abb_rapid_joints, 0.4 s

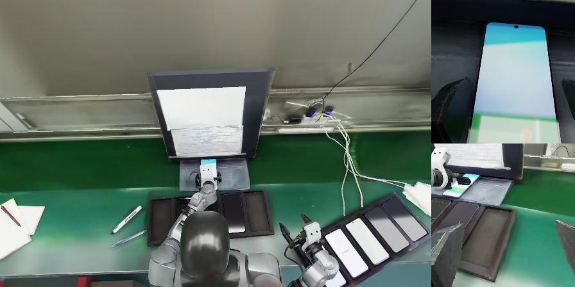R joints 16 -15 -70 -39 24 47 80, 168 -276 171, 88 39 -26, 39 -92 -7, 80. L joints -51 3 -24 29 -43 30 46, 427 22 33, 83 3 -56, 7 -100 7, 79. Camera -113 -19 1086, 56 1 -83, -1 -100 -2
T_ROB_R: MoveAbsJ [16.4,-14.6,-70.1,-39.3,24.0,47.3,79.6], vmax, fine, tool0;
T_ROB_R: g_MoveTo 79.8;
T_ROB_L: MoveAbsJ [-50.6,3.1,-23.8,28.5,-43.0,30.5,46.3], vmax, fine, tool0;
T_ROB_L: g_MoveTo 79.1;

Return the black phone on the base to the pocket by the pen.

T_ROB_L: MoveAbsJ [-50.5,2.6,-24.2,30.6,-42.4,28.9,45.3], vmax, fine, tool0;
T_ROB_L: g_MoveTo 79.8;
